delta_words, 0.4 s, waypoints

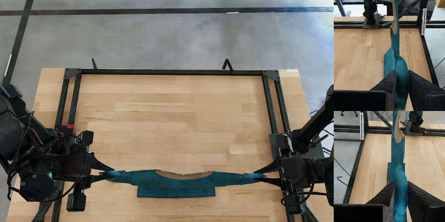R 251 683 133, -83 55 1, -1 -4 100, 12. L -134 677 137, 84 54 1, 0 2 -100, 12. Camera 1051, 2 91 42, 100 -2 0

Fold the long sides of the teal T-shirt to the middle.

R up 37 near 68 tipnear 3 ccw 1 close 12 L left 3 up 35 near 68 tipright 2 close 12
